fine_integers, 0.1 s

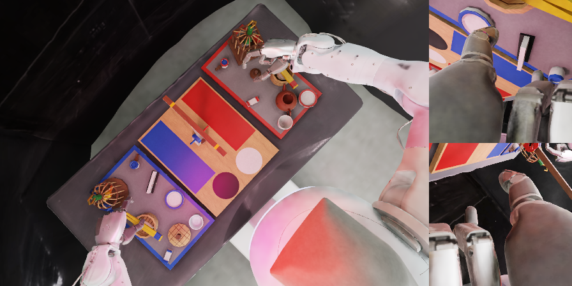R 524 -273 151, 9 76 -64, -99 11 -1, 47, tips -52 -66 200, -49 -123 201, -25 -78 96, -5 -80 91, 13 -87 81. L 450 357 110, -5 -25 -97, 98 -21 0, 65, tips -55 58 199, -54 135 199, -27 76 99, -5 79 94, 13 84 84. Camera 381 40 1010, 6 -6 -100, -69 -73 0
52435,-27262,15128,-15965,17708,7365,4735,-5182,-6583,20039,-4905,-12320,20085,-2485,-7770,9635,-469,-8048,9060,1349,-8688,8140,44951,35745,11045,23090,18571,-2988,6548,-5460,5833,19867,-5439,13503,19908,-2652,7619,9880,-535,7855,9392,1323,8418,8356

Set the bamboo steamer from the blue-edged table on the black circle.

52449,-27259,15149,-15963,17705,7363,4986,-5181,-6585,20039,-4890,-12283,20079,-2485,-7770,9634,-469,-8048,9060,1349,-8689,8140,41981,36333,10315,25089,16959,-1255,8783,-5839,4932,19800,-5946,14677,19788,-2651,7618,9882,-536,7855,9392,1323,8418,8355
